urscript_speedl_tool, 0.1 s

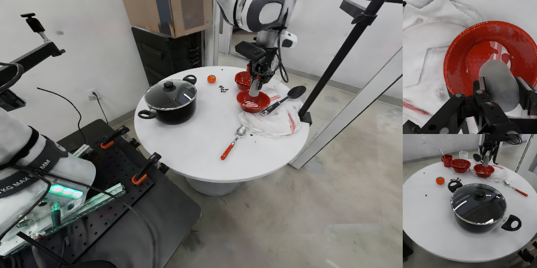R 234 340 573, 0 100 2, -39 -1 92, 39. Camera 472, -3 76 65, 100 4 0

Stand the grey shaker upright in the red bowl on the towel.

speedl(in_tool([0.004, -0.004, 0.000, 0.00, 0.00, 0.00]), a=5)
rq_move(255)
